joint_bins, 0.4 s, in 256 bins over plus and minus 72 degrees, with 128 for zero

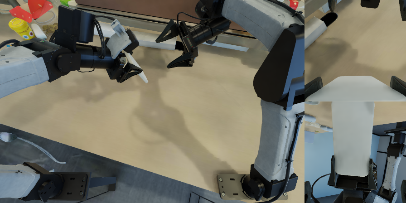R joints 15 132 120 -81 -68 76, 388 -47 197, -25 89 -38, -92 -34 -18, 97. L joints -25 90 64 -16 27 29, 360 56 186, 41 -69 -60, -89 -44 -10, 74. Camera 31 -13 562, 44 2 -90, 0 -100 -2

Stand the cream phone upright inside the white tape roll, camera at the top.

120 117 126 127 136 121 255 128 135 142 116 108 116 87
